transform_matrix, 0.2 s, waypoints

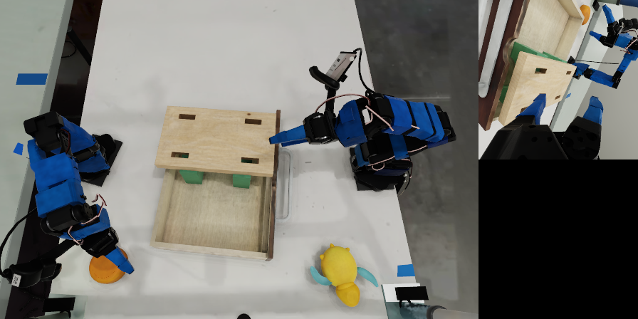R -26 -95 185, -9 83 -55, -36 49 79, 53. L -191 211 84, -1 -1 -100, 73 68 -2, 82. Camera -252 -31 635, 39 2 -92, 4 -100 -1
right matrix: -0.928 -0.362 -0.090 -0.026 -0.272 0.490 0.829 -0.095 -0.256 0.793 -0.552 0.185; gripper: 0.053
left matrix: -0.685 0.729 -0.014 -0.191 0.729 0.685 -0.010 0.211 0.002 -0.017 -1.000 0.084; gripper: 0.082

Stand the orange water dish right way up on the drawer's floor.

right matrix: -0.827 -0.557 -0.073 -0.021 -0.340 0.393 0.854 -0.102 -0.447 0.732 -0.515 0.187; gripper: 0.058
left matrix: -0.485 0.873 0.046 -0.201 0.874 0.485 0.014 0.233 -0.010 0.047 -0.999 0.068; gripper: 0.089
